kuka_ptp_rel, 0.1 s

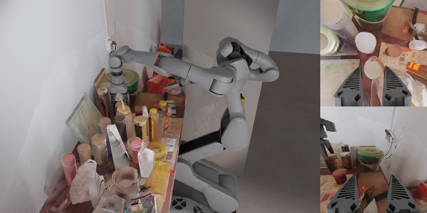R joints -144 1 9 -165 8 -23 -7, 350 -317 179, 92 -17 -36, -16 -98 7, 119. L joints -35 -9 128 -39 -61 44 -68, 602 -29 163, 1 -10 -99, -99 -17 0, 84. Camera 124 1501 1234, 12 -82 -56, -99 -15 0

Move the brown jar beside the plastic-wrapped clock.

R: GRIP(118.6)
L: PTP_REL {A1 0.00, A2 0.01, A3 0.00, A4 -0.05, A5 -0.01, A6 0.03, A7 0.03}
L: GRIP(85.3)
